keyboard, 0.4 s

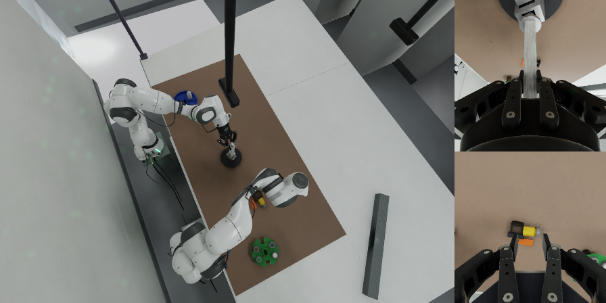R 303 1200 152, 0 100 1, 55 1 -83, 40. L 28 1239 427, 35 70 -63, 87 1 50, 21. Camera 1453, 0 95 31, 100 0 0

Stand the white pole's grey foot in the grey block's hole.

R> x1 L> f4 x21
